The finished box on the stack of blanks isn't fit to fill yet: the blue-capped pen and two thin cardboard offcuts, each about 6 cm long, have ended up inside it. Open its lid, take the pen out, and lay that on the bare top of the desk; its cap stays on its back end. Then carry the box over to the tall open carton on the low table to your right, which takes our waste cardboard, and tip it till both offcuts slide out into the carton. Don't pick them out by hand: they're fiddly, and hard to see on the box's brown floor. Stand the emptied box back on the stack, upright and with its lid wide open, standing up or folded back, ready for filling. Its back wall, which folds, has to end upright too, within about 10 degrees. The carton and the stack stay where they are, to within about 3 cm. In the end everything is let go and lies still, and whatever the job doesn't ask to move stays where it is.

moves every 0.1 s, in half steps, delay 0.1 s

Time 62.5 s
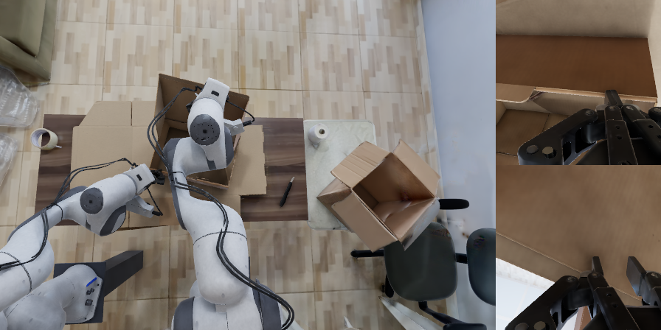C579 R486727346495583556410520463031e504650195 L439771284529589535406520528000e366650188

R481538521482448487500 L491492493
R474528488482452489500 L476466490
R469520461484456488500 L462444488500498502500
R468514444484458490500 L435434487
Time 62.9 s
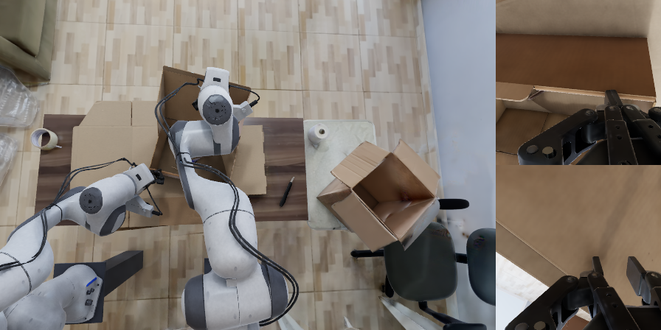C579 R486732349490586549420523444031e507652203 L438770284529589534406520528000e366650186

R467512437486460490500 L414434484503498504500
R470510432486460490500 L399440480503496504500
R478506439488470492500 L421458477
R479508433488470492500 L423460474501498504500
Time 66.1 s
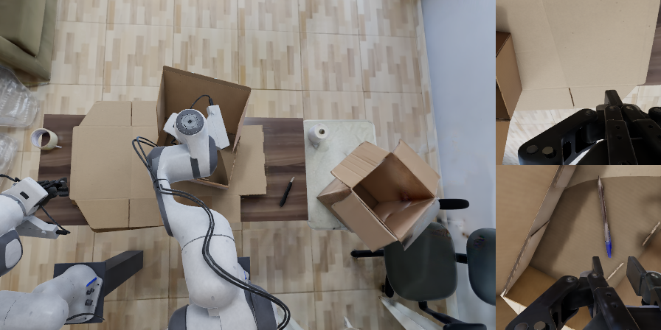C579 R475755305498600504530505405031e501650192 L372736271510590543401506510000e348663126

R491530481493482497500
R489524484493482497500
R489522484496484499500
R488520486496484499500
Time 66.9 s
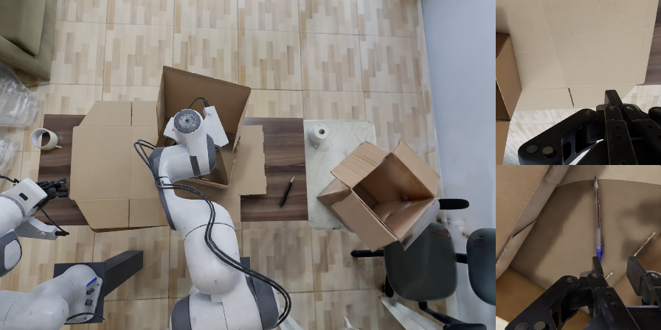C579 R476762304501600500538500408031e502650196 L372736271510589544401505511000e348663125

R488502492500492500500
R488500492500492500500
R488500492500492502500
R490500491500494502500
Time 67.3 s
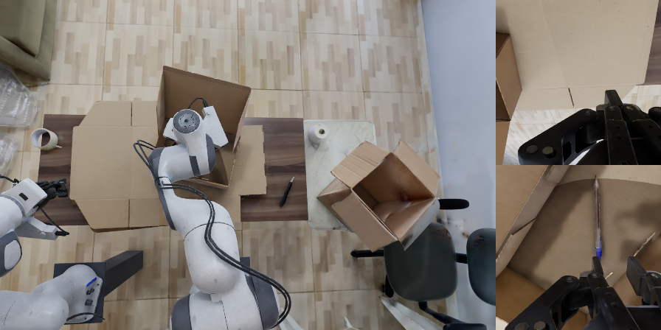C579 R475762303501600500540500408031e502650196 L372736271510589544401505511000e348663125

R495500493
R499500494
R501500494
R501500494
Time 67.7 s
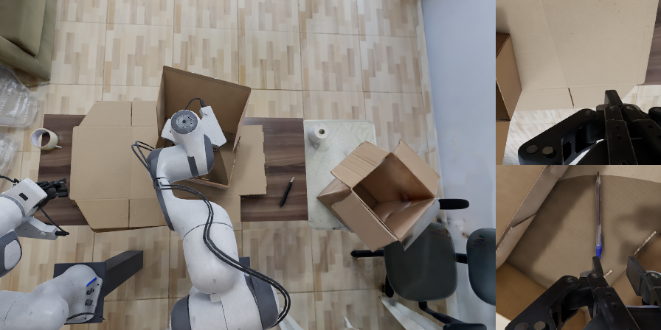C579 R474762303501600500542500409031e501650196 L372736271510589544401505511000e348663125

R499498494
R499496496
R499496496
R500496498
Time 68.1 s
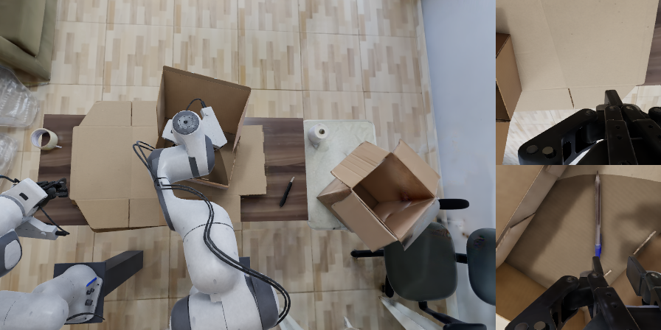C579 R474762303500600500542500409031e501650196 L372736270510590543401505511000e348663126

hold
hold
hold
hold
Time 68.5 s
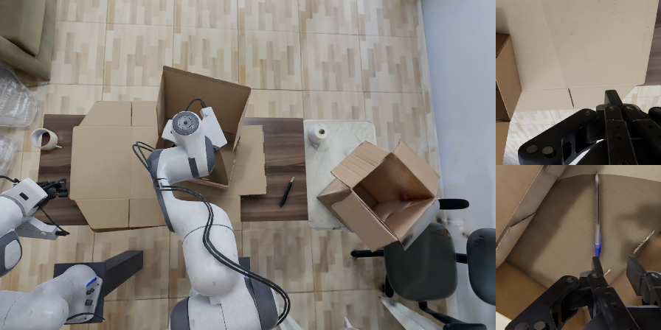C579 R474762302500600500541500409031e501650195 L372736270510590543401505511000e348663126

hold
R505530503502498498500
R512560508501494494500
R514574510503492493500
R514590512501492492500
R511598514501494494500
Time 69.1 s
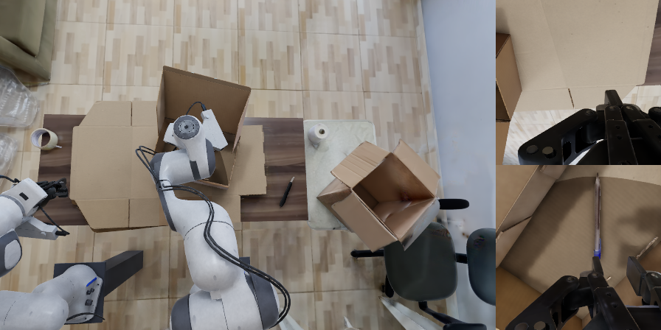C579 R475768302501600502544501410031e502651197 L372736271510590543401505511000e348663126

R509590515501496494500
R505594515
R502592514
R500588514
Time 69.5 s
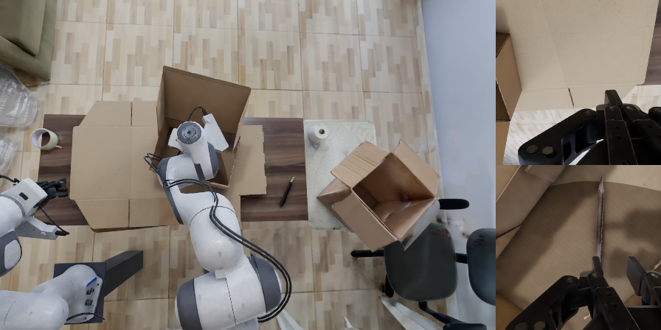C579 R477781303503600502547500411031e503653205 L372736271510590544401505511000e348663126

R498564512
R498556512
R498546512
R498544512
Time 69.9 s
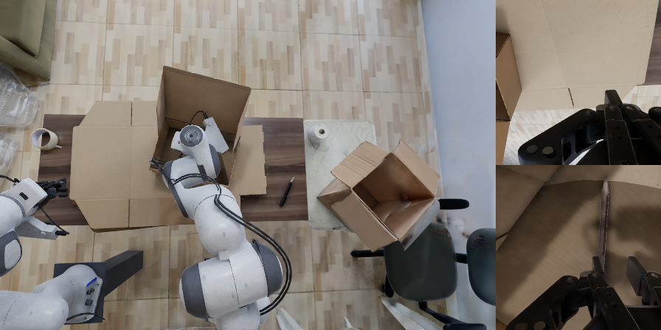C579 R478791303503600502547500412031e505656211 L372736271510590543401505511000e348663126

R498542512
R498538511
R498534511
R498532511
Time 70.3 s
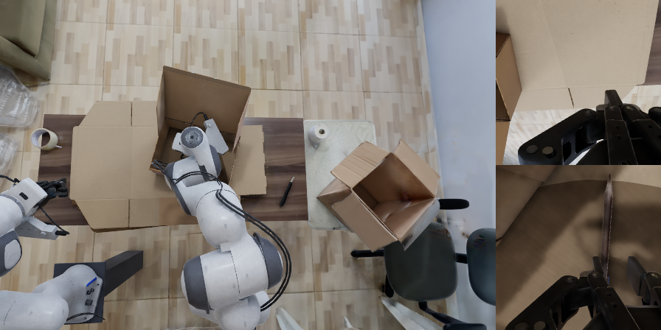C579 R478796303503600502547500412031e505658215 L372736271510590543401505511000e348663126

R498530511
R498530511
R498526511
R498520511
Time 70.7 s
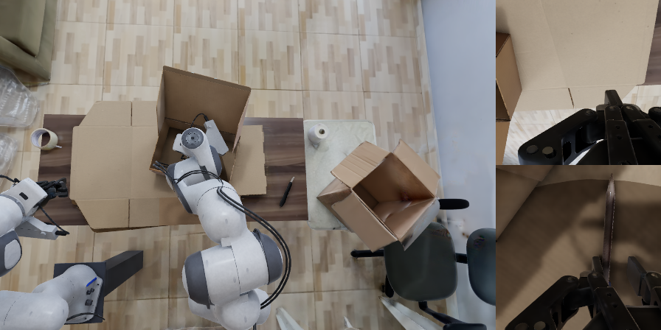C579 R478798303503600502547500412031e506659216 L372736271510590543401505511000e348663126

R498514511
R498510512
R498510512
R496508511
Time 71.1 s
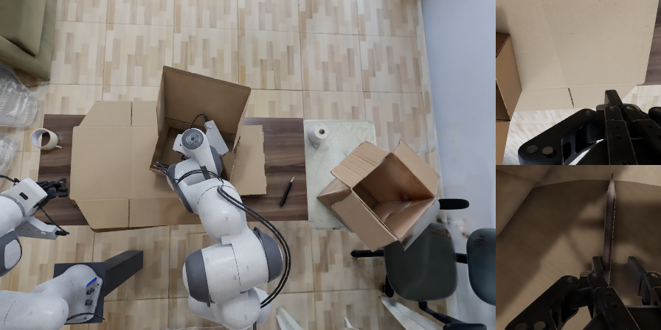C579 R478799303504600502546500411031e506659217 L372736271510590543401505511000e348663126

R496508511
R497508509
R499508504
R498508502
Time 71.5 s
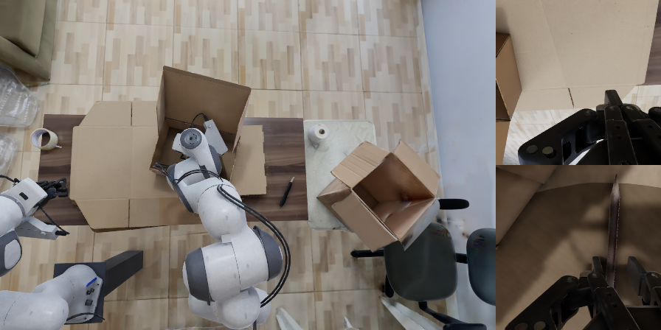C579 R478799304505600503546500411031e506659218 L372736271510590543401505511000e348663126

R498508502
R500508502
R500504500498500500470
R500500500498500500470
R500500500498500500472
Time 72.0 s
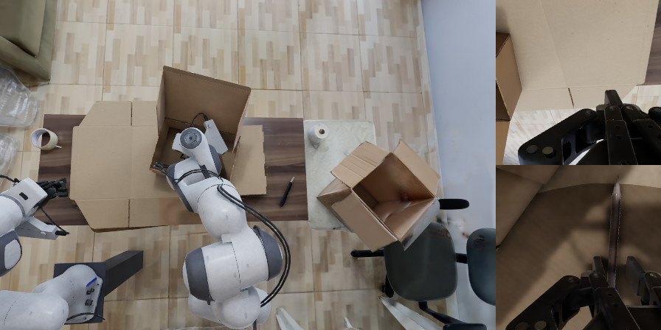C579 R478799305505600503546501411019e506659218 L372736271510590544401505511000e348663126

R500500498498500500481
R500500498498500500490
R500500498498500500493
R500500498498500500493
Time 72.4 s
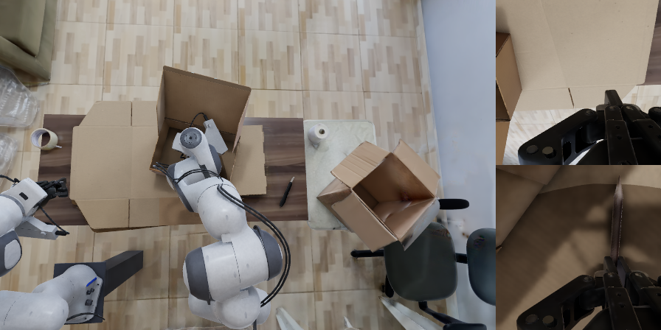C579 R478799305505600503546501411007e506659218 L372736271510590544401505511000e348663126

R497454496498500500493
R495406495
R494362491
R498330486
R506316475
